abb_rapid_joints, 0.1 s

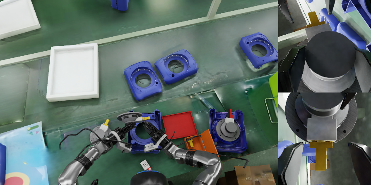R joints -63 -49 89 -6 -14 19 -42, 339 -10 171, 73 68 7, -4 -7 100, 52. L joints -68 76 -76 -10 29 -9 7, 336 58 172, 58 -73 -35, -1 43 -90, 52. Camera 47 34 1167, 42 -2 -91, -6 -100 0
T_ROB_R: MoveAbsJ [-63.0,-49.3,89.5,-6.2,-14.3,18.8,-41.7], vmax, fine, tool0;
T_ROB_R: g_MoveTo 51.5;
T_ROB_L: MoveAbsJ [-68.3,76.1,-76.4,-10.0,28.5,-9.3,6.9], vmax, fine, tool0;
T_ROB_L: g_MoveTo 52.0;

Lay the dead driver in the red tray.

T_ROB_R: MoveAbsJ [-62.6,-49.4,89.5,-6.7,-14.7,19.0,-41.8], vmax, fine, tool0;
T_ROB_R: g_MoveTo 52.3;
T_ROB_L: g_MoveTo 11.3;
